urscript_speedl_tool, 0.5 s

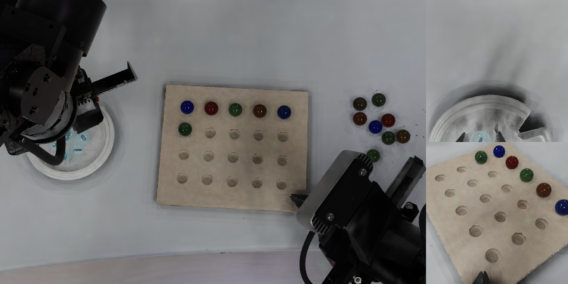R 78 674 152, -70 48 53, 60 -1 80, 0. L -160 665 233, -9 97 23, 92 -1 38, 20. Camera 691, -1 95 30, 100 1 0

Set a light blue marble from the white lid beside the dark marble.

speedl(in_tool([0.000, 0.001, 0.000, 0.00, 0.00, 0.00]), a=5) # right
rq_move(255) # right
speedl(in_tool([0.000, -0.001, 0.001, 0.00, 0.00, 0.00]), a=5) # left
rq_move(194) # left
